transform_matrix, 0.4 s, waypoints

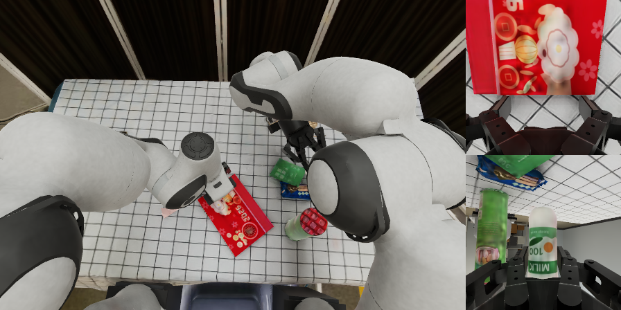R 424 -228 141, -78 -53 -34, 56 -83 0, 36. L 372 73 13, 0 0 -100, -64 77 0, 85. Camera 160 -14 838, 36 3 -93, 7 -100 0
right matrix: 0.281 0.562 -0.778 0.424 0.196 -0.827 -0.526 -0.228 -0.939 -0.005 -0.343 0.141; gripper: 0.036
left matrix: -0.765 -0.644 0.000 0.372 -0.644 0.765 -0.002 0.073 0.001 -0.002 -1.000 0.013; gripper: 0.085

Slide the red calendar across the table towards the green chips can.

right matrix: 0.280 0.561 -0.779 0.424 0.197 -0.828 -0.526 -0.228 -0.940 -0.006 -0.342 0.141; gripper: 0.000
left matrix: -0.753 -0.658 0.002 0.376 -0.658 0.753 -0.004 0.083 0.001 -0.005 -1.000 0.056
